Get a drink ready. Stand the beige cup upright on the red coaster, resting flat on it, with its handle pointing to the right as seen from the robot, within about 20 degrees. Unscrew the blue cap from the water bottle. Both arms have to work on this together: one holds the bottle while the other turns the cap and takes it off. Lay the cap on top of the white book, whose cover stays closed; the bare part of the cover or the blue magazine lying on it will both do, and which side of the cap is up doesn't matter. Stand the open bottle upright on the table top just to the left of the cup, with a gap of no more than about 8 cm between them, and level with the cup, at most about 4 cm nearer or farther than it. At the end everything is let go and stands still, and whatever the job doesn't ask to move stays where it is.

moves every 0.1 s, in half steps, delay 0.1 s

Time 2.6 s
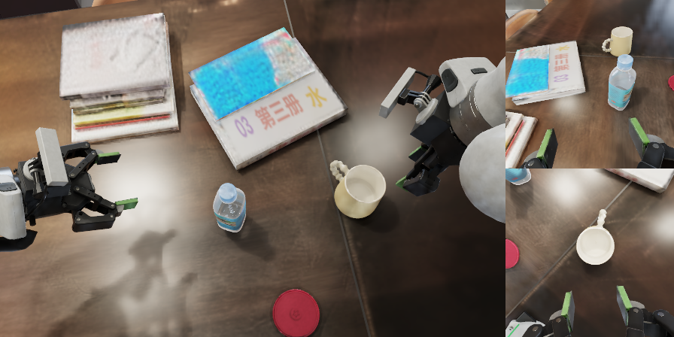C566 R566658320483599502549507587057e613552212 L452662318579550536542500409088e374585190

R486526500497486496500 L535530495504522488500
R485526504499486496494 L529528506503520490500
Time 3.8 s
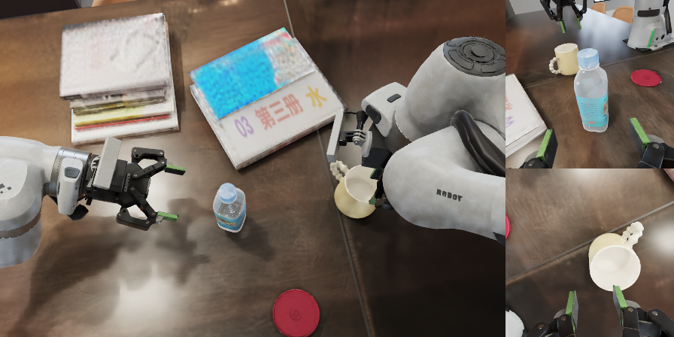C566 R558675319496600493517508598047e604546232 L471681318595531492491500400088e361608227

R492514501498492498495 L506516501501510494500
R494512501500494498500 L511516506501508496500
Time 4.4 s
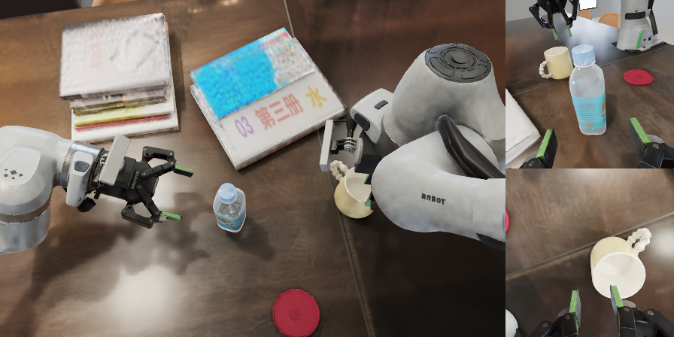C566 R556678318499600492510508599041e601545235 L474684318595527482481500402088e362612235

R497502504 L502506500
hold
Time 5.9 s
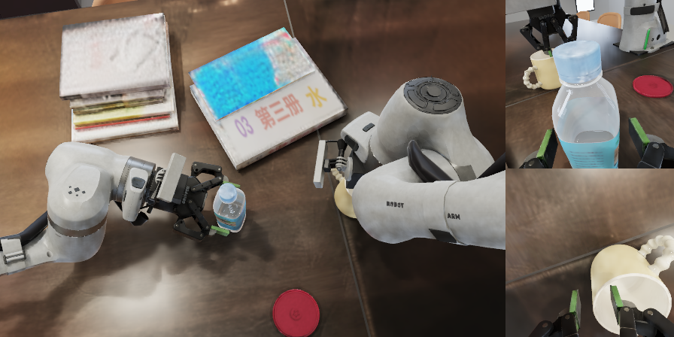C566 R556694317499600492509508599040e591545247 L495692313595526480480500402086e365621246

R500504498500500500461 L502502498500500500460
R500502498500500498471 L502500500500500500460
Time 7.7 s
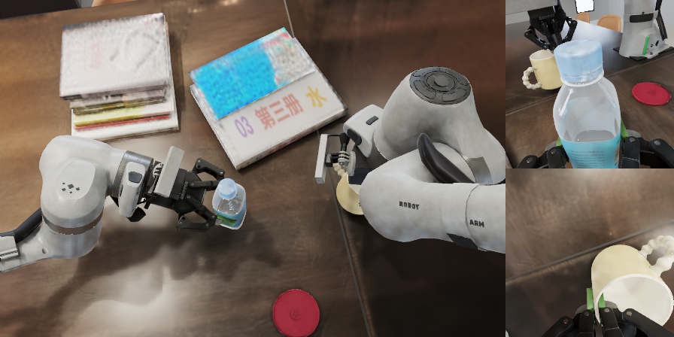C566 R556688317499600492512508599006e596545242 L496686313595526480479500402057e364618244

R462496465500536500493 L501496462500504500490
R464496465502536500493 L499498464
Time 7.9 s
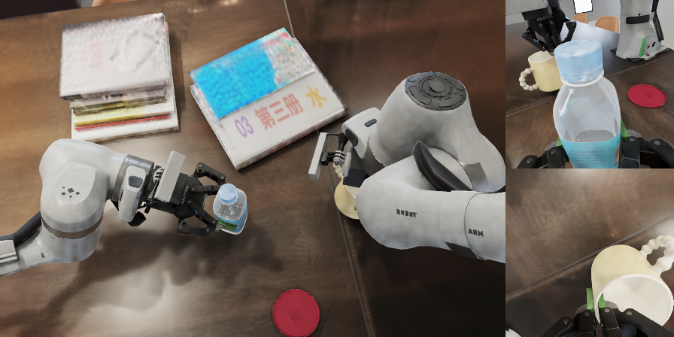C566 R553687314498600492525508597006e596545240 L496685310594525479478500402057e364618243

R468496470502536500493 L498500467500504502490
R468496470500536500493 L500500472
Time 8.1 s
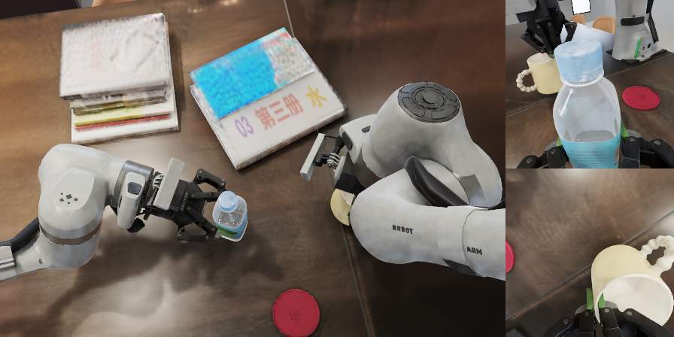C566 R549687311497600493538508592006e597545238 L496685306594525478477500403057e363617241

R468496470500538500493 L499500474
R467498472500538500493 L501500474502502500490
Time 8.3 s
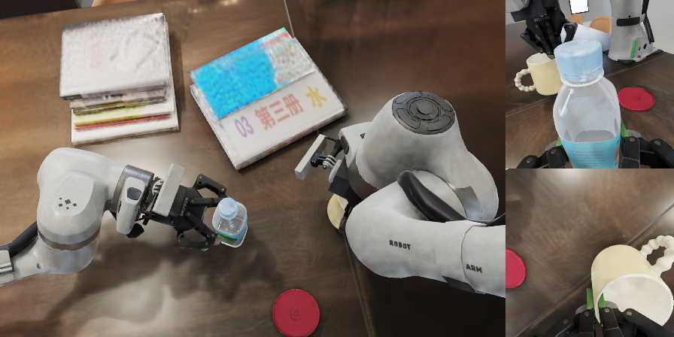C566 R546686308496600493550508586006e597545236 L496685303594526477476500403057e363616239

R467498472500536500493 L500500472502504500490
R467498472500536500493 L499502474
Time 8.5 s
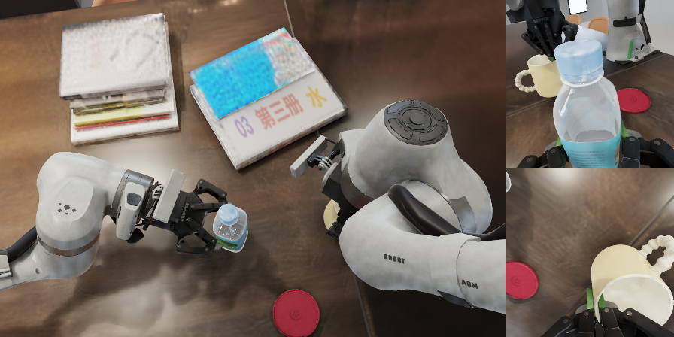C566 R543686305496600494562508578006e597545235 L497684301594526476475500403057e362616238

R467498473502536500493 L499502474
R467498472502536500493 L500500472500502500490
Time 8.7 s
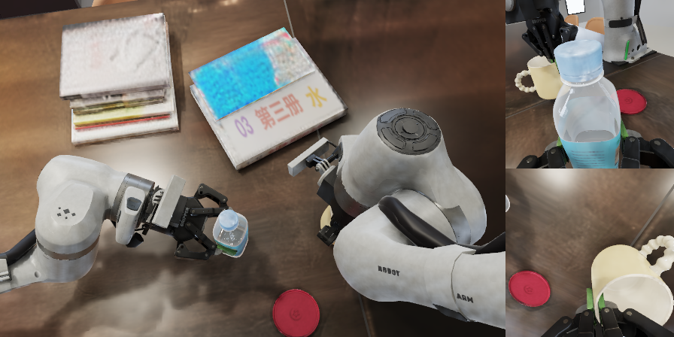C566 R539686302495600494572508569006e597545233 L497684298593526475474500403057e362615237

R471498474500538502493 L500500472
R471498476500538502493 L497502473500504502490
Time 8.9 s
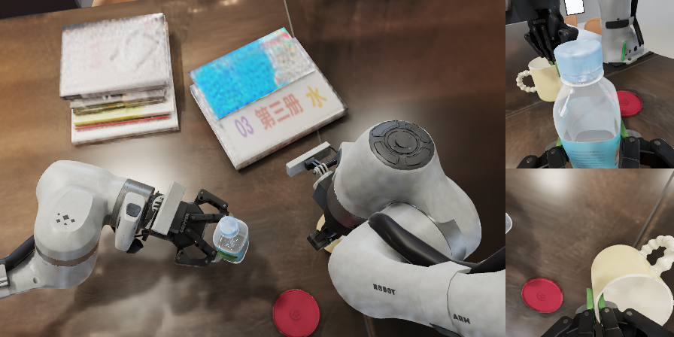C566 R536686299494600496581507558006e597545232 L497684295593525474473500404057e362615236

R471498476500536500493 L500502472
R471500472500536500493 L500502472
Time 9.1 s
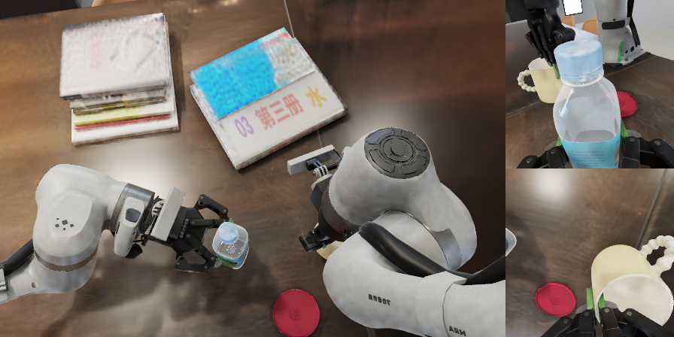C566 R534686297493600496589508546006e596545231 L497684292593526473472500404057e361614234

R473498474500538500493 L500500472500502500490
R475498477502538500493 L499502474
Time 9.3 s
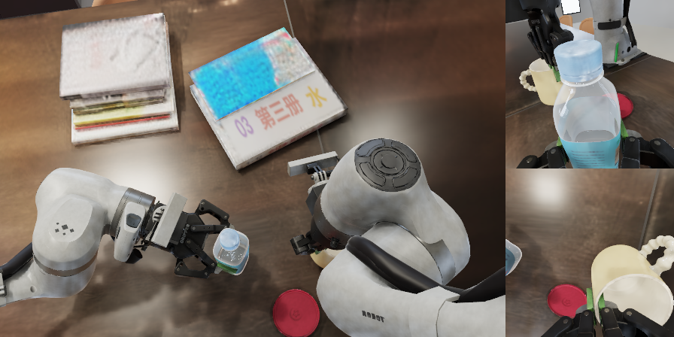C566 R531685294493600497594508533006e596545229 L497684290593526472471500404057e361613233

R475498477502536500493 L499502474502504500490
R477498477500536500493 L499502474
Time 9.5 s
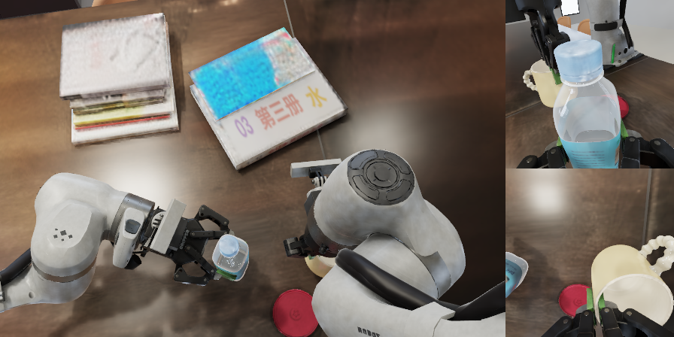C566 R528685292493600499598508519006e595545228 L497684287592525471470500404057e361613232

R479500477500538500493 L500502472500504500490
R479500477500538500493 L500502472
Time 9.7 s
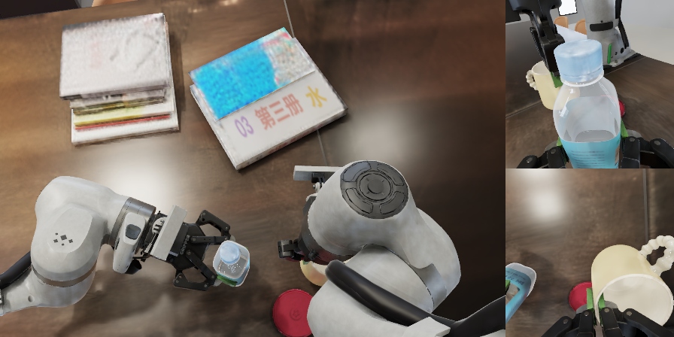C566 R526685289492600499600508505006e595545227 L497684284592526470469500405057e361612231

R479500477500536500493 L500502472
R481500477500536500493 L499502474502502502490
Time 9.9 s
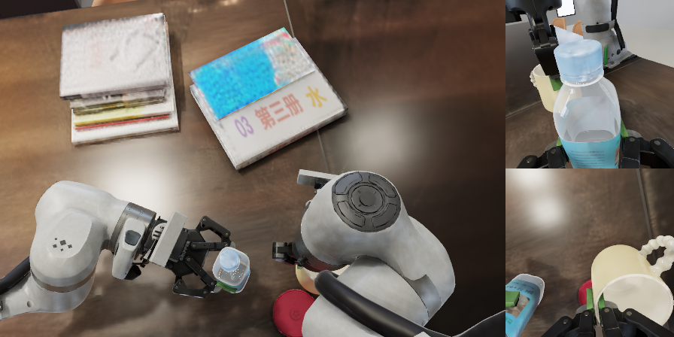C566 R524685287492600500599508491006e594546225 L498684281592525469468500405057e361612230

R483498480502538500493 L499502474
R483498478502538500493 L499502474500504500490
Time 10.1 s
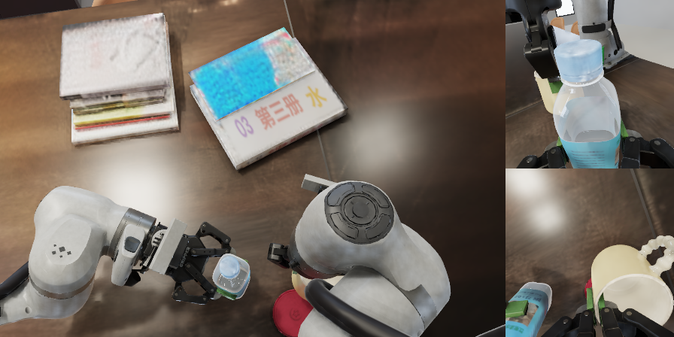C566 R522685285493600501597508477006e594546224 L498684279591526469467500405057e361611228

R485500476500536500493 L501502474
R485502476500536500493 L500504472
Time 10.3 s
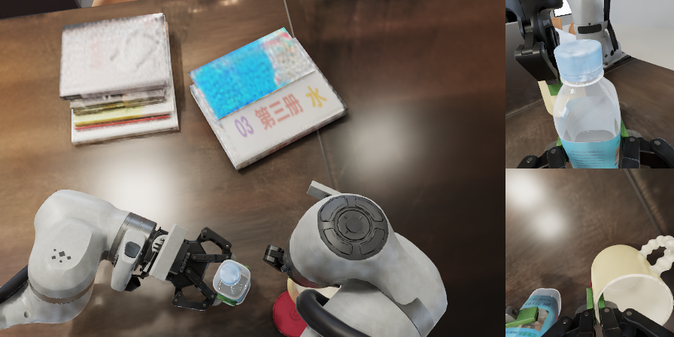C566 R520685282493600503593508464006e593546222 L498684276591525467466500406057e361611227

R485502478500534500493 L500504472502502502490
R486500482500528500493 L499504474
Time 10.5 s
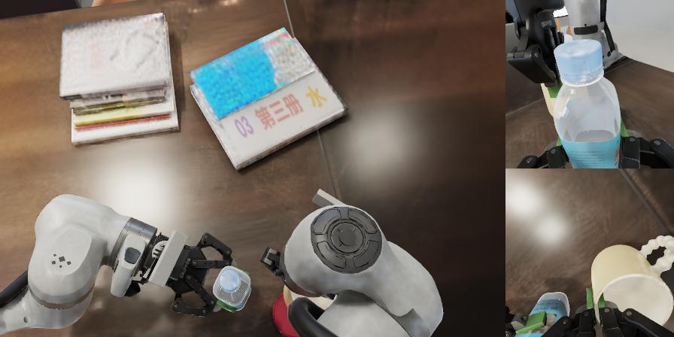C566 R519685280493600504587508452006e593546221 L498684273591525467466500406057e361610226

R490498487500522500493 L501504480500502502490
R495498493500512500493 L502502488
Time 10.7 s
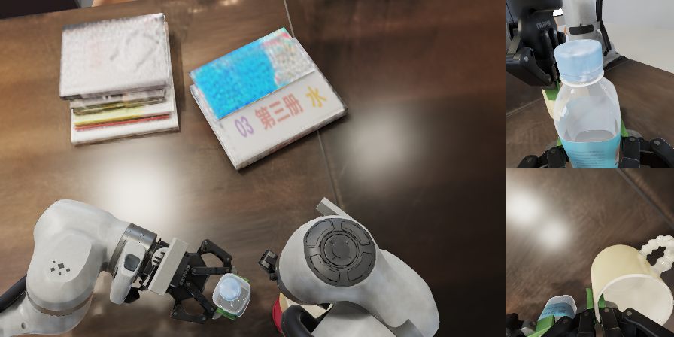C566 R517685278494600505582508444006e593546220 L498685271590526466465500406057e361609225

R497500492500510500493 L499502490
R495500491500514500493 L498504488502502500490
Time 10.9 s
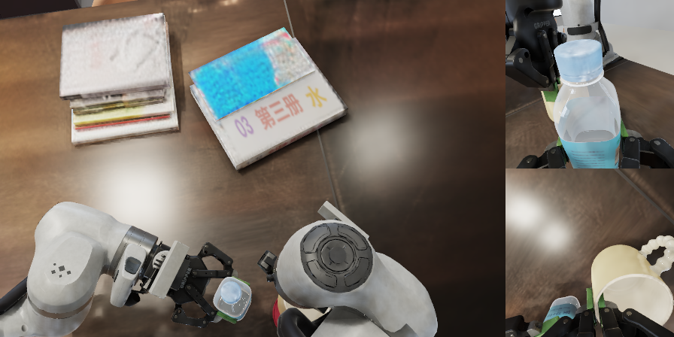C566 R517685278494600505580508440006e592547219 L498685269590526465464499407057e361609225

R494500487500516500493 L498504484
R493500489500516500493 L500502484
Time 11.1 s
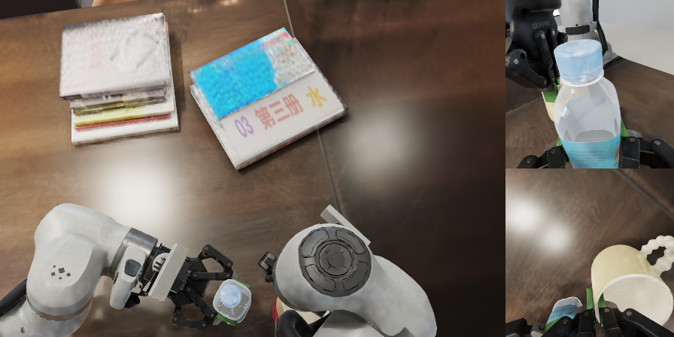C566 R517685277494600505576508436006e592547218 L498685268590526465464500407057e361609224

R493500489500514500493e494504483 L500502486
R497500496500508500493e494504485 L499502492
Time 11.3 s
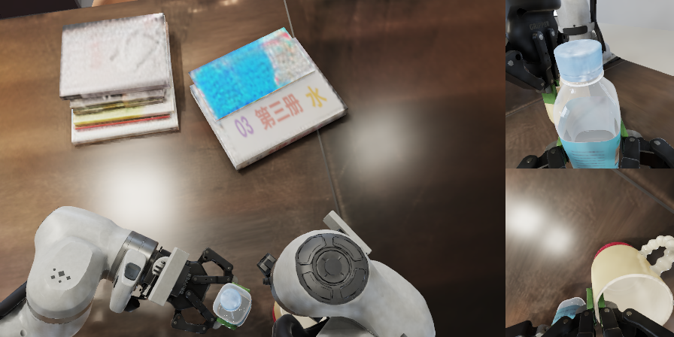C566 R516686276495600506572508431006e592547217 L498685267590526465463500407057e361608224

R498498498 Le497510494
Le496512497
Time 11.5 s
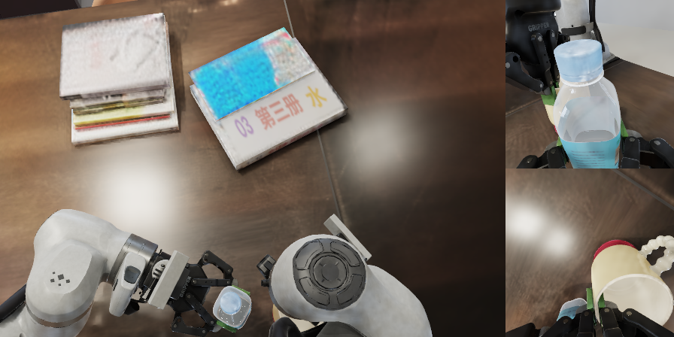C566 R516686275495600506571508430006e591547216 L498685266590526465463500407057e361608223

hold
hold
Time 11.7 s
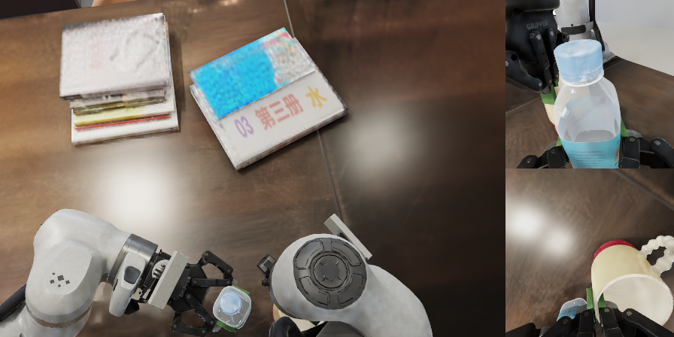C566 R516685275495600506571508430006e591547216 L498685266590526465464500407057e360609223

hold
hold
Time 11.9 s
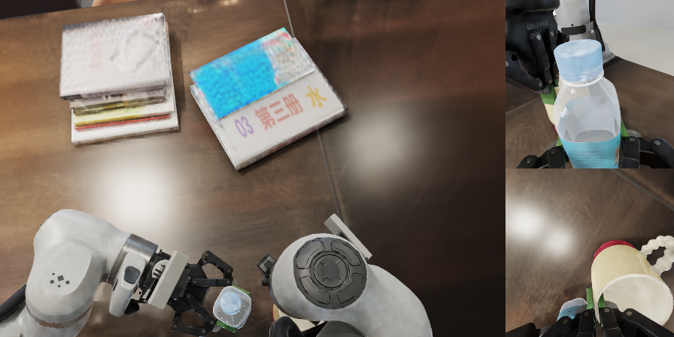C566 R516685275495600506571508430006e591547216 L498685266590526465464500407057e360609223

hold
hold
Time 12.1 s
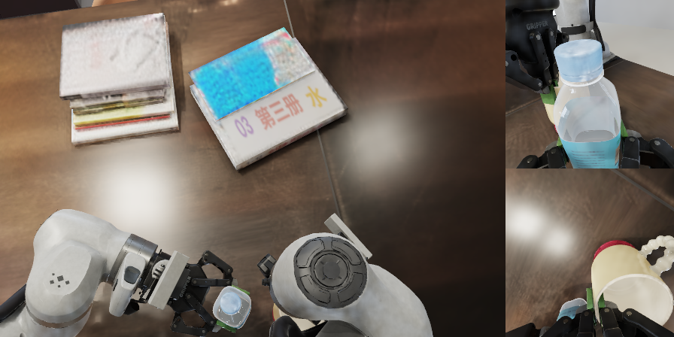C566 R516685275495600506571508430006e591547216 L498685266590526465464500407056e360609222

hold
hold
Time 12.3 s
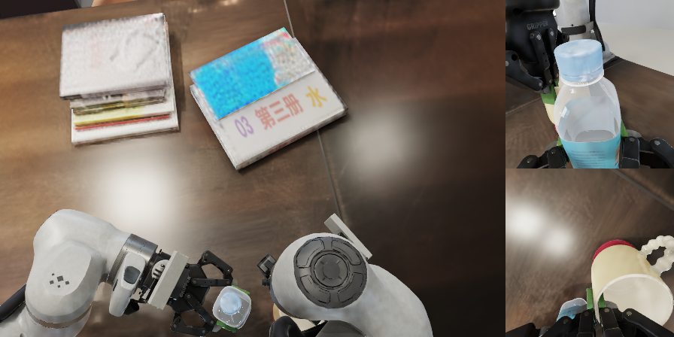C566 R516685275495600506571508430006e591547216 L498685266590526465464500407056e360609222

R498512500 L500510500
R498522500 L500518500
R498528500 L502522500
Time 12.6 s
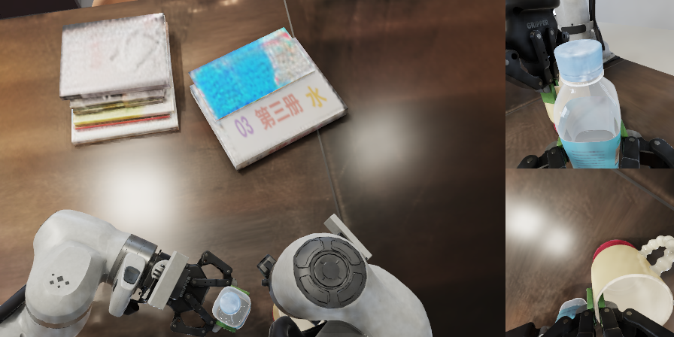C566 R516686275495600506571508430006e591547217 L498686266590526465464500407056e360610223

R500524502 L504518501
R502512502 L502510500
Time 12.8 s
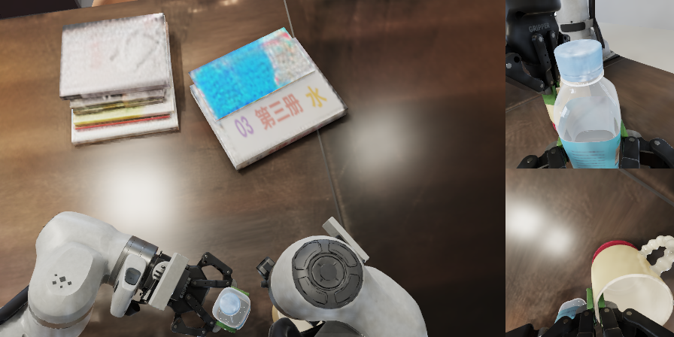C566 R515689275494600505571508430006e588547219 L498688266590526465464500407056e360611224

R502512502 L500510502
R500514502 L500510502
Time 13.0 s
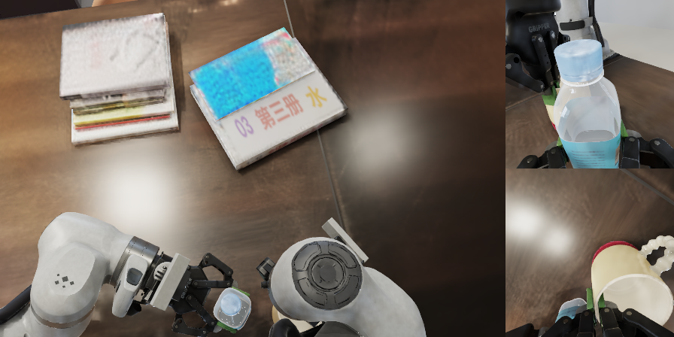C566 R516690275494600505571508430006e587546220 L498689266590526465464500407056e360611225

R500520502 L500514500
R500520502 L502514500
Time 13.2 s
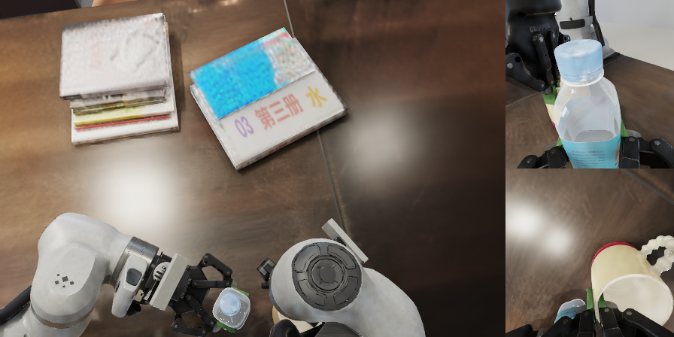C566 R516691275495600505571508430006e586546222 L498690266590526465464500407056e360611225

R500512502 L502510500
R500506502 L502504502e497512504
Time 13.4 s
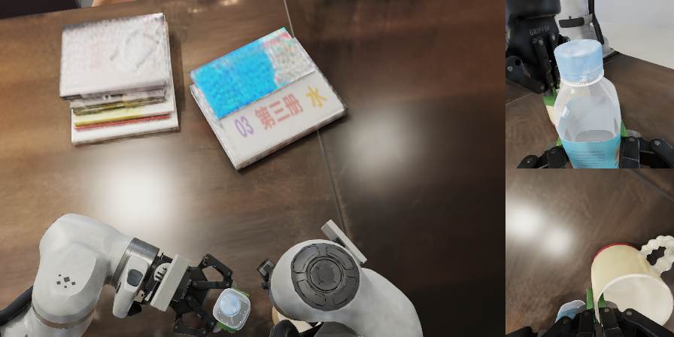C566 R516693275494600505571508430006e585546223 L498691266590526465464500407056e360612226

Le498510500
hold
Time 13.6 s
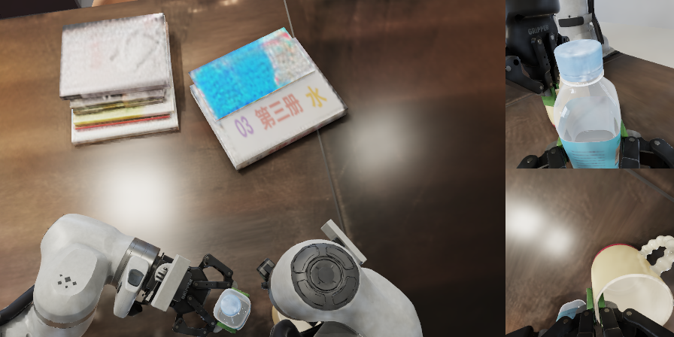C566 R516693275494600506571508430006e584546224 L498692266590526465463500407056e360613226

hold
hold
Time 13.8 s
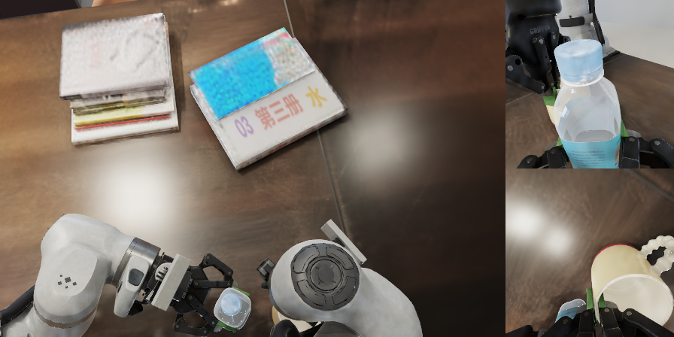C566 R516693275495600506571508430006e584546224 L498692266590526465464500407056e360613225

hold
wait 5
R500500500500500500529
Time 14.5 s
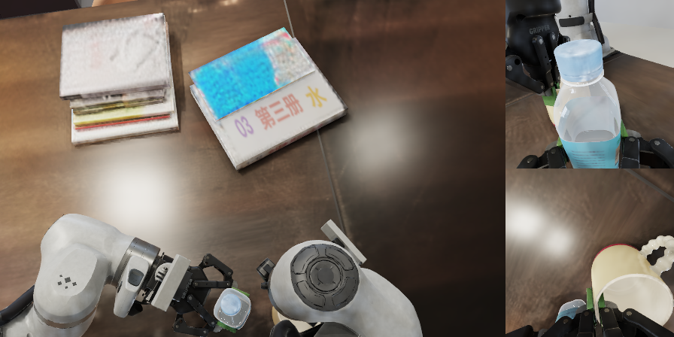C566 R516693275495600506571508430006e584546224 L498692266590526465464500407056e360613225

R500496500500500500529
R502466498500500500529
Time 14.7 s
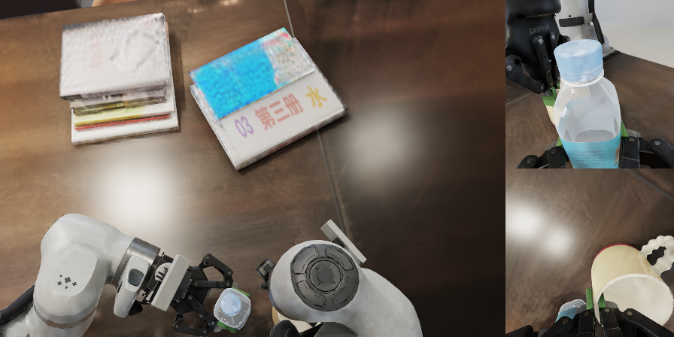C566 R516693275495600506571508430012e585546223 L498692266590526465464500407056e360613225

R503434496498500500520
R501402492498498498512
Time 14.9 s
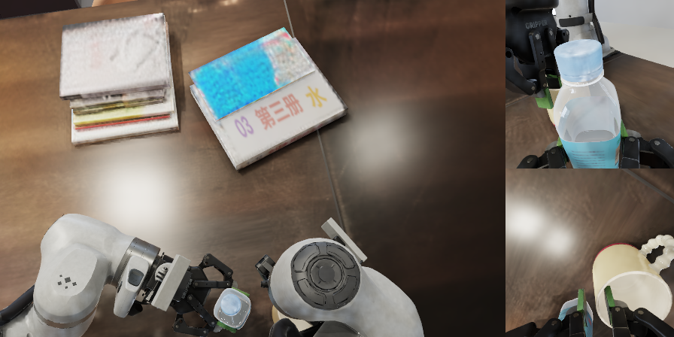C566 R515689275494600506571508430031e588547220 L498692266590526465464500407056e360613225

R499396490
R483402490496500497507
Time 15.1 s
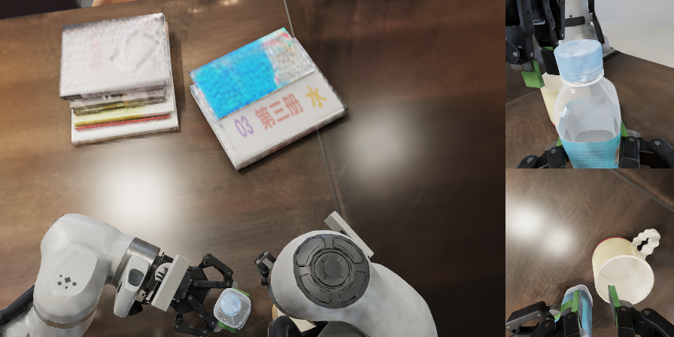C566 R515679274495600506571508430037e596549210 L498692266590526465464500407056e360613225

R466408485494500497505
R446438481495500495512
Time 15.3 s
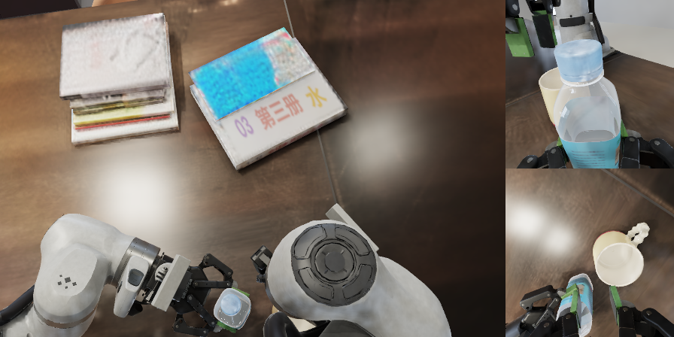C566 R513669273495600505571507430042e601552205 L498692266590526465464500407056e360613225

R446466485495500493508e464490515
R453488488497500496508
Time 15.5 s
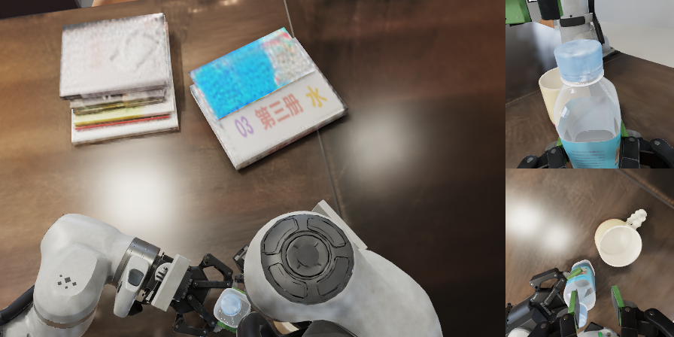C566 R507662271496600503571505430046e600551205 L498692266590526465464500407056e360613225

R463488493496500497500
R471490490498500498506
